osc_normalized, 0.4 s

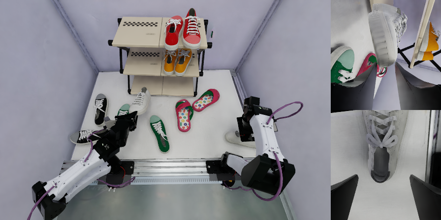R 159 -405 116, -3 -46 -89, -100 10 -2, 87. L 249 190 178, 94 -1 -34, 34 -7 94, 29. Camera -113 16 849, 50 1 -86, -1 -100 -1

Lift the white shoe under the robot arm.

[-0.002, 0.004, -0.001, -0.002, -0.001, -0.001, -1.00, -0.001, -0.002, -0.006, 0.005, 0.005, -0.005, 0.99]
